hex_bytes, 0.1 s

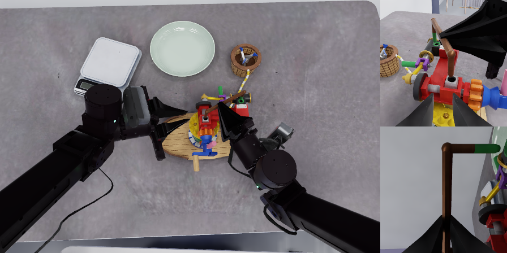R 69 558 231, -49 -1 87, -4 100 -1, 7. L -16 573 215, 90 34 28, 29 2 -96, 18. Camera 748, 0 95 32, 100 0 0

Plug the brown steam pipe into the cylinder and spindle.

800800800800800800FFF80D8057F1808807810CAE
